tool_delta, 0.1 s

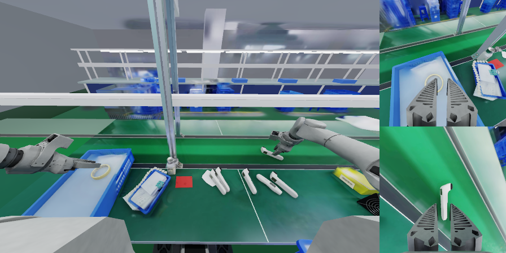R 634 578 563, 19 91 37, 58 -41 70, 40. L -475 448 347, 20 82 54, 94 1 -35, 32. Base. Camera 642, 0 54 84, 100 0 0

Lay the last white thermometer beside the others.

R503501503500500500501 L500500500500500500502 B500500500
